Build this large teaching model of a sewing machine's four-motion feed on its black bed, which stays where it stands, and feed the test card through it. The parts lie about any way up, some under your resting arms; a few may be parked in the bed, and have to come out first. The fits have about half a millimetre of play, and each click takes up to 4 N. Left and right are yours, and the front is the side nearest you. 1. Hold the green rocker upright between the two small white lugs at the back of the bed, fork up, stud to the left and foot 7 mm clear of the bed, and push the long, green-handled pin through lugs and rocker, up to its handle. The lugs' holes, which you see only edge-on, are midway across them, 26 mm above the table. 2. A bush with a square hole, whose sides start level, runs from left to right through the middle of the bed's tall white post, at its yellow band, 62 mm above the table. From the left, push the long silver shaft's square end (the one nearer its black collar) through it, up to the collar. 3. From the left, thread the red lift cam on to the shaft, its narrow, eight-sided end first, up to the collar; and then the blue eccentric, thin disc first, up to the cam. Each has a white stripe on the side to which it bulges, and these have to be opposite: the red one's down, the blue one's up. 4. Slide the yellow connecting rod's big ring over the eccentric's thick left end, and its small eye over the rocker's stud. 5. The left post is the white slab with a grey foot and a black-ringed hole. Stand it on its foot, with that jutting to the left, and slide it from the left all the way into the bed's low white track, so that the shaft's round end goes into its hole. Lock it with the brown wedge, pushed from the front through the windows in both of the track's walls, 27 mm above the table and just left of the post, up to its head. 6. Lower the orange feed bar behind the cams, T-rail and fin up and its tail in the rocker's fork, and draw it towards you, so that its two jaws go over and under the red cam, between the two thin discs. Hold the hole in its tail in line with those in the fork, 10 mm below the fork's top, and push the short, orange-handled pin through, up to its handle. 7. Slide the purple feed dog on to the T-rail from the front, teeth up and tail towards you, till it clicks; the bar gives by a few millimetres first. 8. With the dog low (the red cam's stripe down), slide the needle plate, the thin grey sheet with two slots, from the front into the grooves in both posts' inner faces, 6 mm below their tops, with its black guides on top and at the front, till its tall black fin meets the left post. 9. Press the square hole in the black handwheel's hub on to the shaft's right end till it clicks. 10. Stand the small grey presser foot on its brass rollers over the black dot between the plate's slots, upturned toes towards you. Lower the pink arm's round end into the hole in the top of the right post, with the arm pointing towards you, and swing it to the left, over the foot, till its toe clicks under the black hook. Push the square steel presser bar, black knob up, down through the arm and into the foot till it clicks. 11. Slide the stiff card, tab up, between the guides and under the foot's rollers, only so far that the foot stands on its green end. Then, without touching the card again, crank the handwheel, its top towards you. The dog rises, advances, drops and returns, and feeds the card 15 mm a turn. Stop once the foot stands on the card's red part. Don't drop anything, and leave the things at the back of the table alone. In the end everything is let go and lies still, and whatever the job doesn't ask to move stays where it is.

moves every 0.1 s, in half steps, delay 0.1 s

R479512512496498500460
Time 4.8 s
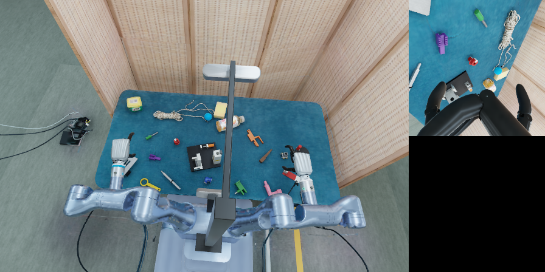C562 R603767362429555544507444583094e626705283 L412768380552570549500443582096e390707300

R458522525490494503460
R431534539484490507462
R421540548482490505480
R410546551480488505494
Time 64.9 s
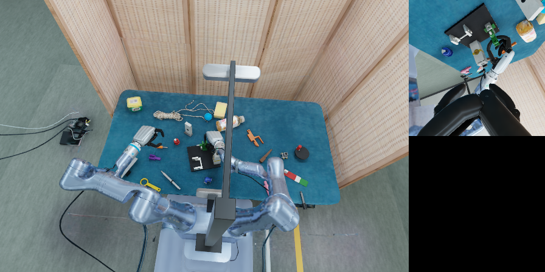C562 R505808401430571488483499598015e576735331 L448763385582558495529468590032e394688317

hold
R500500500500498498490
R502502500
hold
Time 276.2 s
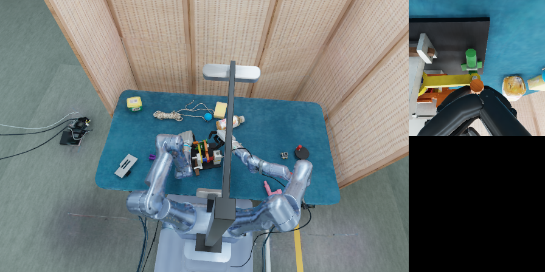C562 R512789393410540482481501598056e600727325 L490804401570570514483498598016e469708353

hold
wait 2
R496504498502500496500
R492508499501502492500
R488510495501502492500
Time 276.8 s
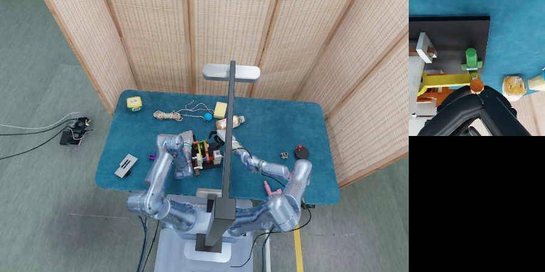C562 R512789393411542483481500598056e599727325 L490804401570570514483498598016e469708353

R488512497501502492500
R492510497501502492500
R492510497502502494500
R492512497501502492500
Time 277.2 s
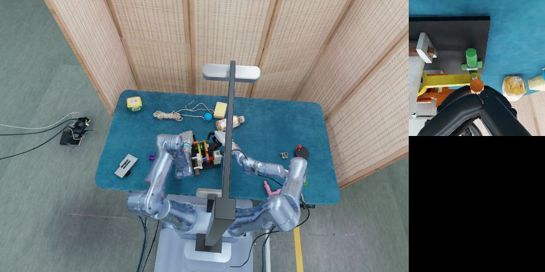C562 R510791392413547485483500599056e596727328 L490804401570570514483498598016e469708353

R490512497499500492500
R492510499502502494500
R494512498502502494500
R494510496
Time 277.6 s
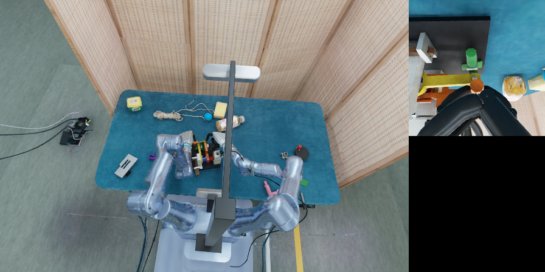C562 R508793392415552486484500599056e593728329 L490804401570570514483498598016e469708353

R494508500502502494500
R496512500502502494500
R494512496500500496500
R496514498
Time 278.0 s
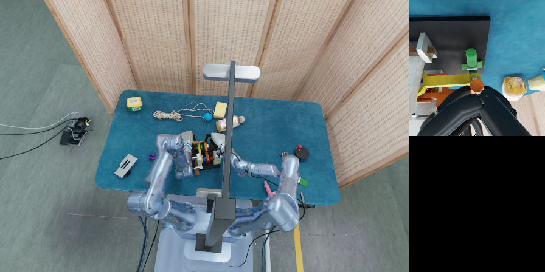C562 R507795391417554487485500599056e590729330 L490804401570570514483498598016e469708353

R494514500500500496500
R496512498
R496510498
R500512500
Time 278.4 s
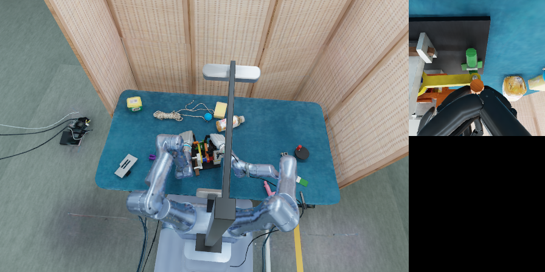C562 R506797391418556487484501599056e588730331 L490804401570570514483498598016e469708353

R500508500
R500506498
R500504500500500500460
R500502500500500500460
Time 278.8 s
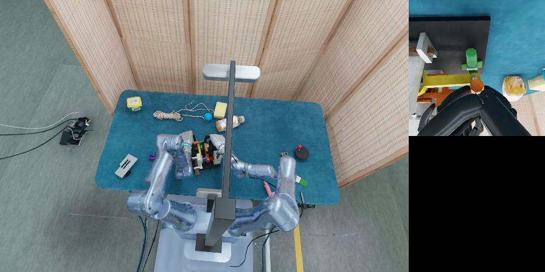C562 R506799391418556487484500599053e587731330 L490804401570570514483498598016e469708353

R500502500500502500460
R500502500500502500460
R500500500500500500460
hold
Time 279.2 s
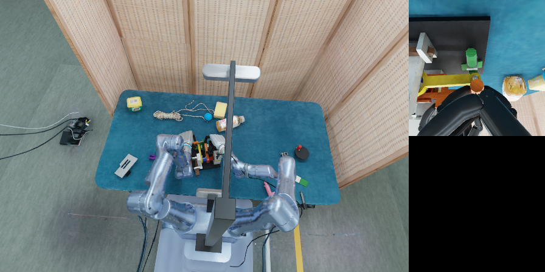C562 R506799391418556487485500599050e587731330 L490804401570570514483498598016e469708353

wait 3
R500500500502500500490
R500498500506500502490
R500496500506500502490
R500496500506500500490
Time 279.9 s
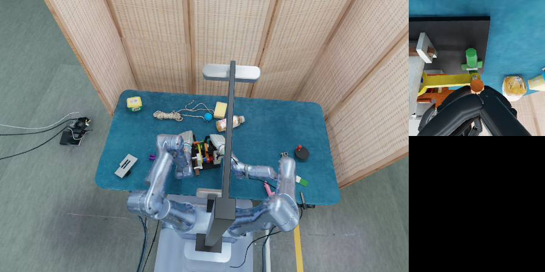C562 R506798391418556489485498599049e587732329 L490804401570570514483498598016e469708353

hold
hold
hold
hold
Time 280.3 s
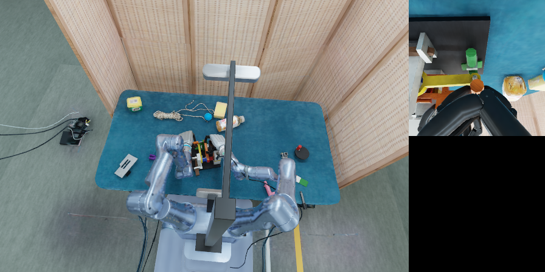C562 R506798391418556490485496599049e587733329 L490804401570570514483498598016e469708353

hold
L502500500
L504500500
L504500500
L504502502
L504502502
L506500500
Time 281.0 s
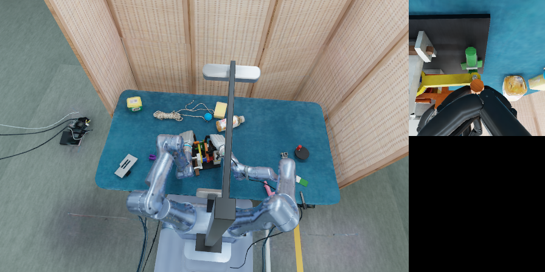C562 R506798392418556490485496599049e587733329 L491804401570570514483497598016e470708353

L508500499
L510500499
L512502501
L500500500
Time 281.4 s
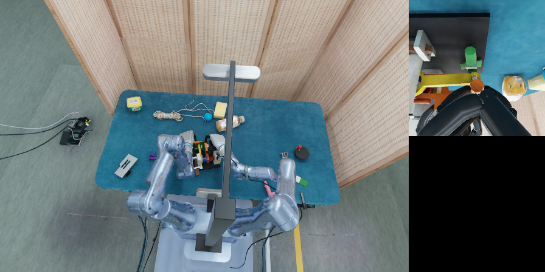C562 R506798392418556490485496599049e587733329 L491804401569571515482497598016e470708353

L500500500500500500490
hold
hold
hold
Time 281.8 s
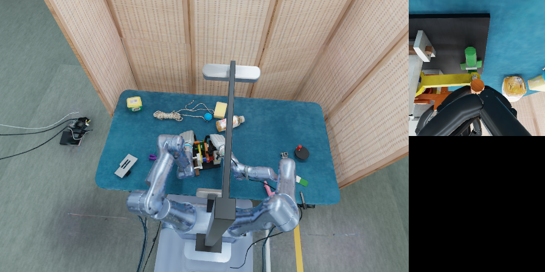C562 R506798392418556490485496599049e587733329 L491804401569571514482497598016e470708353

hold
L502498500
L502496500
L504496500
L506498500
L508498501
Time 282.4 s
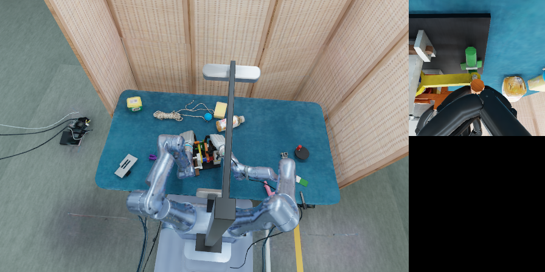C562 R506798392418556490485496599049e587733329 L491804401569571515482497598016e470708352

L510498501
L510498501
L512498501
L508498501
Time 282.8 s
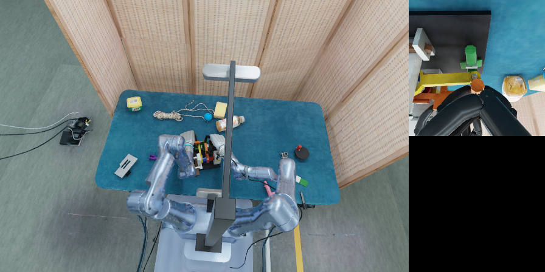C562 R506798392418556490485496599049e587733329 L492804401569571515482497598016e471708352

L508498501
L508498501
L508498501
L508498501
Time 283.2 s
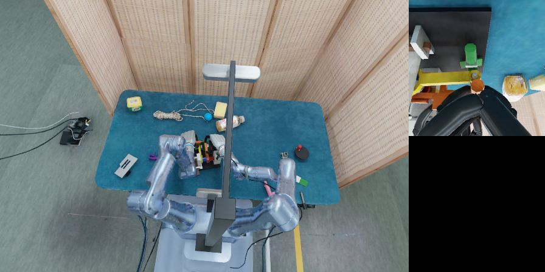C562 R506798392418556490485496599049e587733329 L493804401569571515482497598016e471708352

L510498501
L510498501
L510498501
L510498501
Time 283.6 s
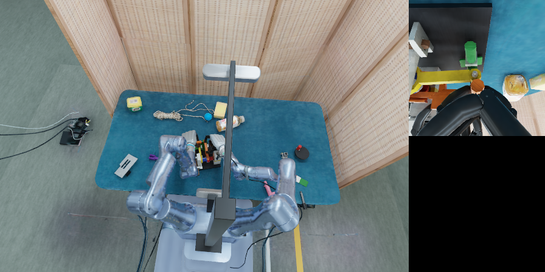C562 R506798392418556490485496599049e587733329 L495804402569571515482497598016e472708352

L510498501
L508498501
L508498501
L506498502
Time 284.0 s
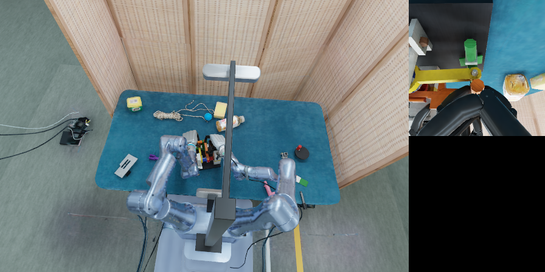C562 R506798392418556490485496599049e587733329 L496804402569571515482497598016e473708352

L504498500
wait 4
L500500500
hold
hold
hold
R500500500500500500514
R500500500500500500513
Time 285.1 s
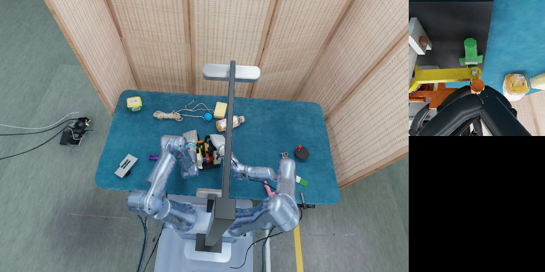C562 R506798392418556490485496599049e587733329 L496804402569571515482497598016e473708352

R500500500500500500509
hold
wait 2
R504492502
R506486502
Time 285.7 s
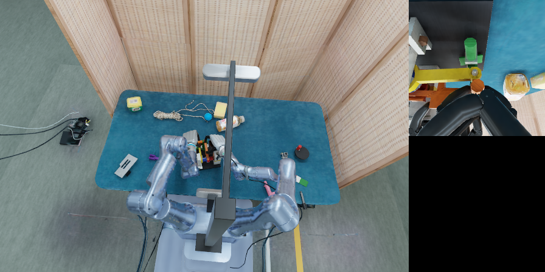C562 R506798391418556490485496599051e588732329 L496804402569571515482497598016e473708352

R512474503
R516466503
R518464505
R521464506
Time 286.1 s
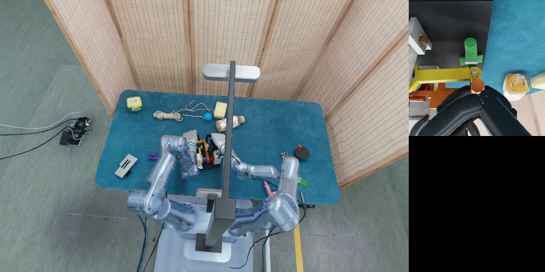C562 R508793391418556489484496599052e591729329 L496804402569571515482497598016e473708352

R516472505
R510480505
R504490502
R502494504
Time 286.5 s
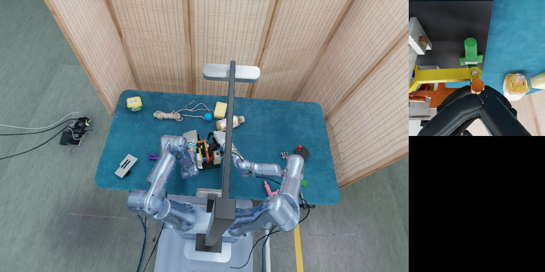C562 R510788391418556490485496599052e593726330 L496804402569571515482497598016e473708352

R502496502
R502496502
hold
hold
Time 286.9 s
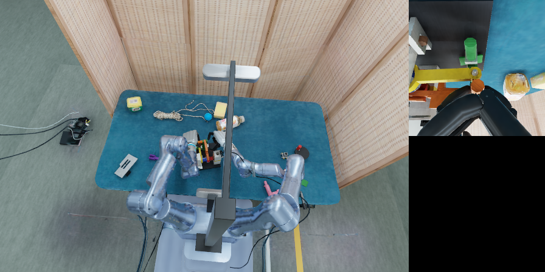C562 R511788392418556490485496599052e594725330 L496804402569571515482497598016e473708352

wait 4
L500500498
L500500496
L500500494
L502500494
L502500494
L501500492
L501500492
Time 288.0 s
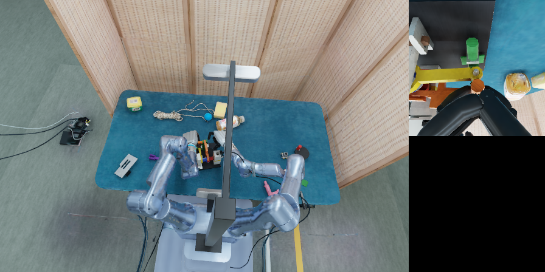C562 R511788392418556490485496599052e594725330 L496804401569571515482497598016e473708352

L501500492
L500500500
hold
hold
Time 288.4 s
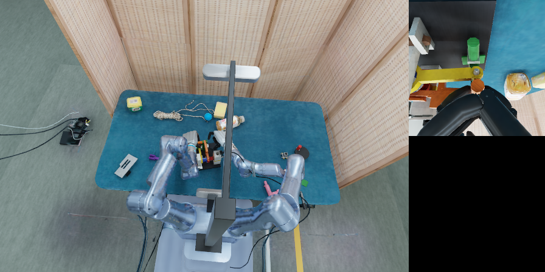C562 R511788392418556490485496599052e594725330 L496803401569571515482497598016e473708352

hold
hold
L500500498500500500514
L500500498500500500514
L500500498500500500510
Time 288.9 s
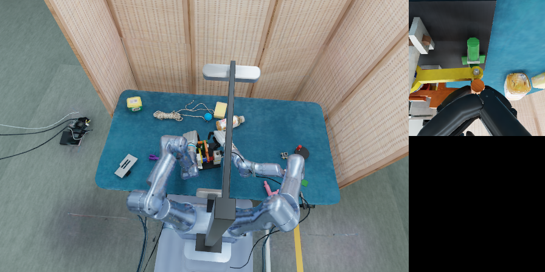C562 R511788392418556490485496599052e594725330 L496803401569571515482497598020e473708352

hold
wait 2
L496496498
L490490499
L482480497
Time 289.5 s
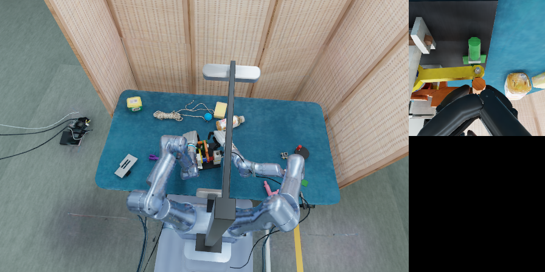C562 R511788392418556490485496599052e594725330 L496803400569570514482497598020e473707352

L474474496
L470472498
L468472498
L476478498
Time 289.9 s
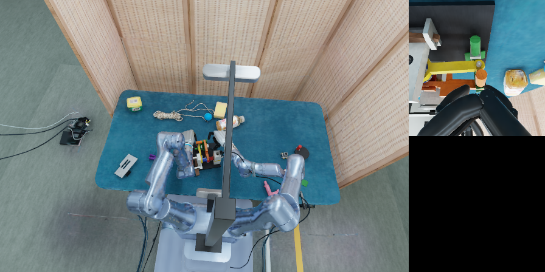C562 R511788392418556490485496599052e594725330 L491798399570570514482498598020e470703353

L484486499
L492492501
L494496502
L496500502
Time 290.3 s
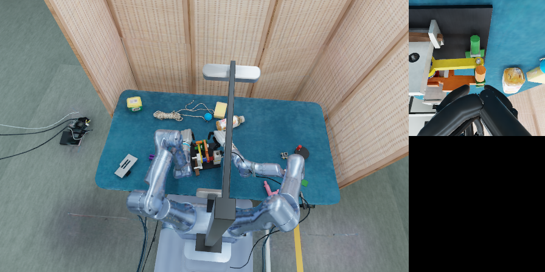C562 R511788392418556490485496599052e594725330 L489795399569571514482497598021e469700354

hold
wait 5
L479504492501504514505
L457508485502508528505
L432512475501512542500
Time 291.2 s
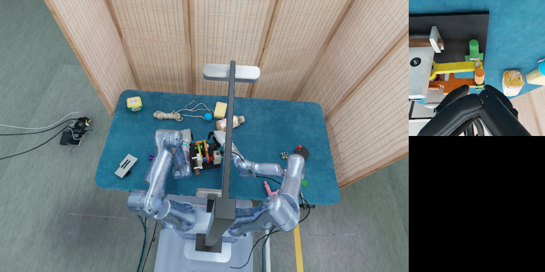C562 R511788392418556490485496599052e594725330 L486796398565575514485495599022e469701354

L417516468502514550500
L409518467502516554500
L407518465502516556500
L405518465502516558500e507550487
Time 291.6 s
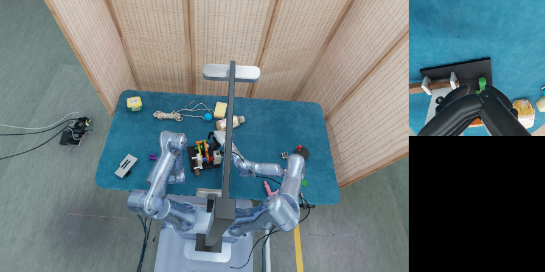C562 R511788392418556490485496599052e594725330 L469799392535593509499490600022e473705352

L407520463502518558500e499560486
L411522465502516552500
L413524468504514550500
L426530476503512544500
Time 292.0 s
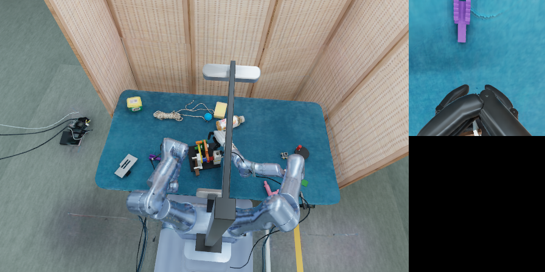C562 R511788392418556490485496599052e594725330 L448804385492599510517492598022e473719348

L438536479501510536500e468562480
L459536487502506520500e457548489
L477538494501502508500
L490530501
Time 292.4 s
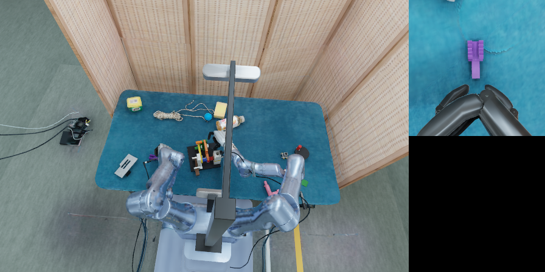C562 R511788392418556490485496599052e594725330 L439810382476596511523494597022e469729345

L496524500
L498512500e474506502
L500504498e476502506
hold
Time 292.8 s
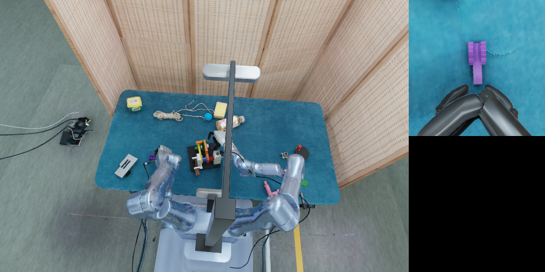C562 R511788392418556490485496599052e594725330 L438814382474596511524495597022e466732343

hold
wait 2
L498506500
L496512500
L498512500
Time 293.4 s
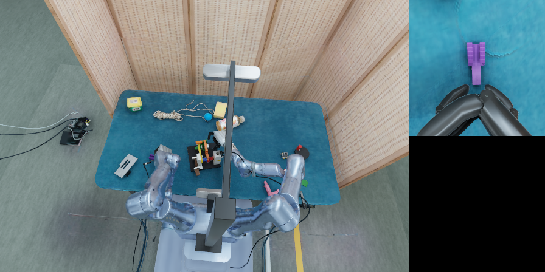C562 R511788392418556490485496599052e594725330 L438815383475596511523495597022e464732344

L498512500e470506500
L498512500e464508501
L496510502
L496512504
